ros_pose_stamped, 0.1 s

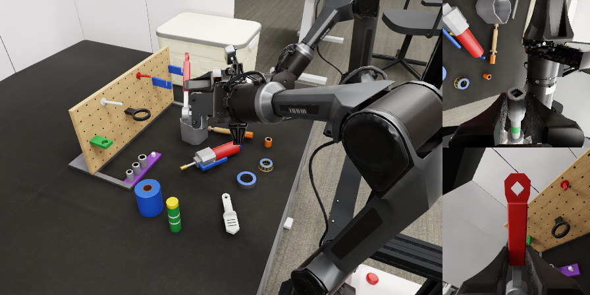R 394 -24 234, 92 38 -5, 21 -61 -76, 20. L 246 23 243, 20 -82 -54, 23 -50 84, 22. Camera 50 620 639, 29 -71 -64, -93 -38 1
right_pose: {position: {x: 0.3936, y: -0.0239, z: 0.2342}, orientation: {x: -0.702, y: 0.172, z: -0.559, w: 0.407}}
right_gripper: {position: 0.0197}
left_pose: {position: {x: 0.2459, y: 0.0228, z: 0.2428}, orientation: {x: 0.865, y: 0.150, z: 0.035, w: 0.477}}
left_gripper: {position: 0.0219}

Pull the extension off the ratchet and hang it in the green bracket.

right_pose: {position: {x: 0.4441, y: -0.0420, z: 0.1916}, orientation: {x: -0.735, y: 0.119, z: -0.621, w: 0.244}}
right_gripper: {position: 0.0000}
left_pose: {position: {x: 0.2460, y: 0.0227, z: 0.2428}, orientation: {x: 0.865, y: 0.150, z: 0.035, w: 0.477}}
left_gripper: {position: 0.0000}
